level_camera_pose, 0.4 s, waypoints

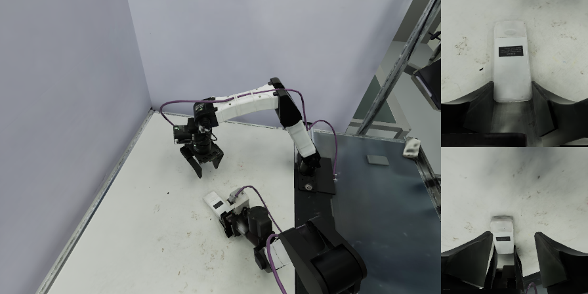R -44 724 568, -8 99 14, 80 -2 61, 61. L 33 808 426, -56 36 75, 80 -1 60, 54. Camera 826, 1 73 68, 100 -1 0
R489681392492599514580498561061 L508702357444536575580499560054

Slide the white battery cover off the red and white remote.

R490683386490599513579500561049 L510708353446545571580502560020
